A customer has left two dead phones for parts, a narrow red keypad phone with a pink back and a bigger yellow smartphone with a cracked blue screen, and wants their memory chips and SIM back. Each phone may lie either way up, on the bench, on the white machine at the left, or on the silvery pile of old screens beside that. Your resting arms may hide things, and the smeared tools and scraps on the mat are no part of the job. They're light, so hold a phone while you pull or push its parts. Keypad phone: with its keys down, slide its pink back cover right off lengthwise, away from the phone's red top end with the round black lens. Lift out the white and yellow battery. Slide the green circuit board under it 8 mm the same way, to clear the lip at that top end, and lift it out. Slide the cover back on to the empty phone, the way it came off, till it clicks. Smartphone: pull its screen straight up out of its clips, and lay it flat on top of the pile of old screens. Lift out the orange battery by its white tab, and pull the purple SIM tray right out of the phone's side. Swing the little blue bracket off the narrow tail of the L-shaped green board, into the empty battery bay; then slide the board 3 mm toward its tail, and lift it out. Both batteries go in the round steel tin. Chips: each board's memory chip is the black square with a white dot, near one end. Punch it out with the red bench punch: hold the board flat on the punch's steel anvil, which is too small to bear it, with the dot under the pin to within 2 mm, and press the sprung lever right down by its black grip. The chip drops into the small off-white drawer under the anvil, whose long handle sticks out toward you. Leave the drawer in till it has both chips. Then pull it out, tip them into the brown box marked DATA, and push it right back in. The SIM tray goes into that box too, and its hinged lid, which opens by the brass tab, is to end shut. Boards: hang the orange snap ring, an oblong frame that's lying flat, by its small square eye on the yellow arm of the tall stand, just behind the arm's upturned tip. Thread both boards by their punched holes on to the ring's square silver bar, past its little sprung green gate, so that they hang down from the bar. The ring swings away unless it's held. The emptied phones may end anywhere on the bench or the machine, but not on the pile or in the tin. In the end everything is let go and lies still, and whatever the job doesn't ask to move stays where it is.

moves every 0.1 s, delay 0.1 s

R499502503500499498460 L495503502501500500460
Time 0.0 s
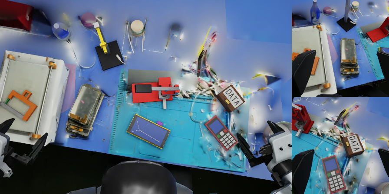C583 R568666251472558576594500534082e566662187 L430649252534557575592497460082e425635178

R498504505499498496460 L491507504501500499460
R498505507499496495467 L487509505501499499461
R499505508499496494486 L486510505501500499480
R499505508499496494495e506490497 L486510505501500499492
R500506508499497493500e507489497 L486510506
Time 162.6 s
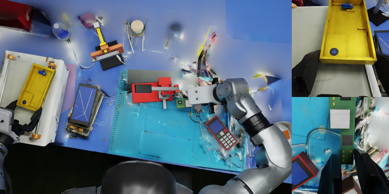C583 R542704274472596497493501600016e570644234 L412684268527551581595496471068e419644190

L489492502504497502490
L490493502504497502490
L490494502503498502490
L491496502503498502490
L492496502503498502490
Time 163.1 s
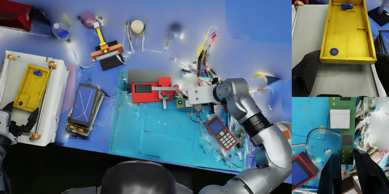C583 R542704274472596497493501600016e570644234 L410684268524551582596497474068e419645189

L492495502503498502490
L492495502503498502490
L492495502503498502490
L492496502503498501490
L492496502503498501490
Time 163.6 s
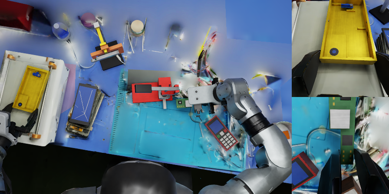C583 R542704274472596497493501600016e570644234 L409686267523551583597497475068e420645189

L491496502503498502490
L492496502503498502490
L492496502503498502490
L493495502503498502490
L493495501502499502490
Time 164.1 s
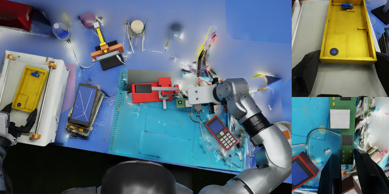C583 R542704274472596497493501600016e570644234 L408686267522550584597498476068e420646189

L494494501
L494494502
L494494502
L494494502
L494494502
L494494502
L494494502
L494494502
L494494502
L494494502
L495494502
L495494502
L495494502
L495495502
L495495502
L496495502
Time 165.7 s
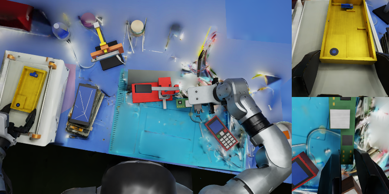C583 R542704274472596497493501600016e570644234 L407686267521550584597498477068e420646189

L497494502
L497495502
L497495502
L497495502
L497495502
L497495502
L497495503
L497496503
L496497503
L497498503502499501490
L497499503
L498499503
L497500502502500501490
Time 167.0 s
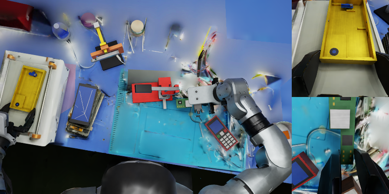C583 R542704274472596497493501600016e570644234 L407687268521550584597499477068e420647190

L497501502
L497501501
L497501500
L498500500
hold
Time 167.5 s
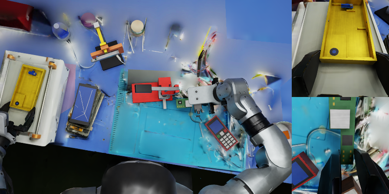C583 R542704274472596497493501600016e570644234 L406687268521549585597500476068e420648190

L500500500
hold
hold
hold
hold
R496501504 L500500500500500500515
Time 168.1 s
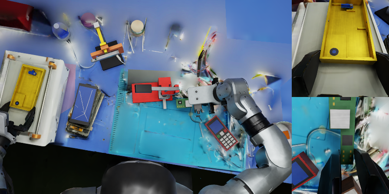C583 R542704274472596497493501600016e570645234 L406687268520548585597500477068e420648190

R491502508 L500500500500500500515
R489503512 L500500500500500500512
R489503513
R490503513
R494501508
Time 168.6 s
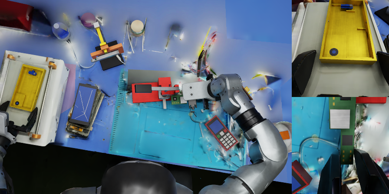C583 R537705278471596497493501600016e567646237 L406687269520548585597500477081e420648190

R499500504
R501499502 L500494499
R500499502 L500488498
R500499502 L500482498501501500500
R500499502 L501480501
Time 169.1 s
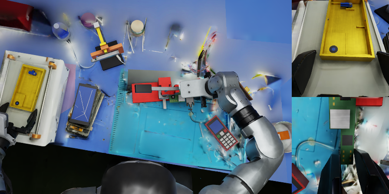C583 R537706279471596497494501600016e566647238 L406686267520550584597500477081e420646189

R500499502 L505484506502503501500
R500499502 L509489511502504501500
L511493514502505501500
L511495515502504501500
L512497514501504501500
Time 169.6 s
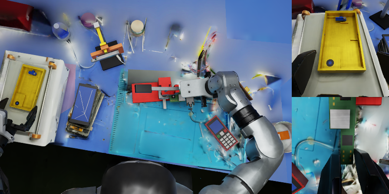C583 R537705279472596497494501600016e566647238 L409681270523548585596502472081e419645190

L512497513501504501500
L512497513501504501500
L509498510501503500500
L510498510501503500500
L511498511501504500500
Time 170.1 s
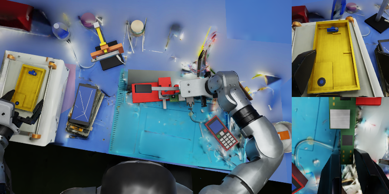C583 R537705279472596497493501600016e566647239 L414680275527547584594504467081e418645194

L514497512501505500500
L514497512501505500500
L514497511501504500500
L514497512501504501500
L514497512501504501500
